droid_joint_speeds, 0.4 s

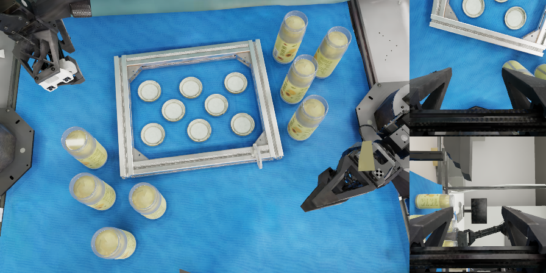R joints 34 -25 73 2 -49 -91, -186 -183 234, -55 84 1, 0 -1 100, 62. L joints 20 -27 31 -1 70 2, 90 208 228, 9 -27 -96, -95 -33 0, 62. Camera -255 -12 784, 32 -1 -95, -6 -100 -1

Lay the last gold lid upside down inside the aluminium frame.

[0.00, 0.00, 0.00, 0.00, 0.00, 0.00, 0.00, 0.02, -0.02, 0.00, -0.02, 0.01, 0.04, 0.00]
